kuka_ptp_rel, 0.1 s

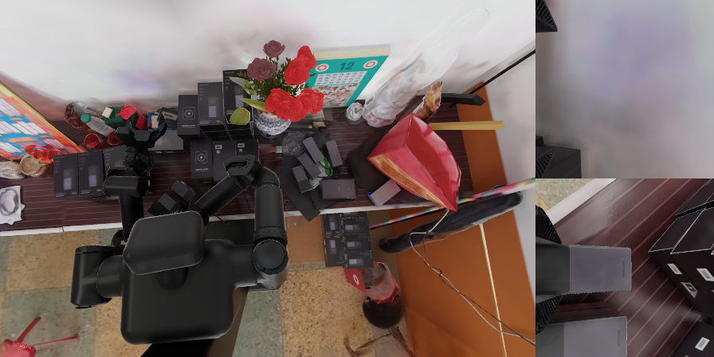R joints 112 -178 -62 -114 -109 7 -72, 180 184 105, 33 37 -87, 75 -67 0, 49. L joints -1 12 0 -118 13 37 -2, 587 229 255, 96 -13 -26, -14 -99 -1, 103. Camera 121 -226 1216, 15 -1 -99, -8 -100 0

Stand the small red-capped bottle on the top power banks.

R: PTP_REL {A1 1.59, A2 0.67, A3 -1.33, A4 0.40, A5 0.91, A6 1.64, A7 -0.15}
R: GRIP(30.1)
